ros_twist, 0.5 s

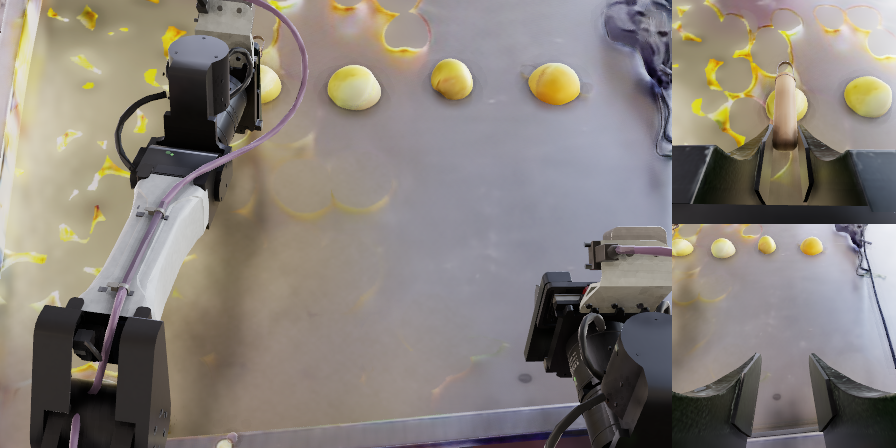R 412 -228 149, 98 1 -22, 1 -100 0, 48. L 741 95 78, 95 -15 -28, -15 -99 0, 23. Camera -1 1 852, 57 -2 -82, -1 -100 2

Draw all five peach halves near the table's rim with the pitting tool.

right_twist: {linear: {x: 0.000, y: 0.000, z: 0.000}, angular: {x: 0.00, y: 0.00, z: 0.00}}
right_gripper: {position: 0.047}
left_twist: {linear: {x: -0.021, y: 0.005, z: -0.036}, angular: {x: 0.03, y: 0.17, z: 0.00}}
left_gripper: {position: 0.000}
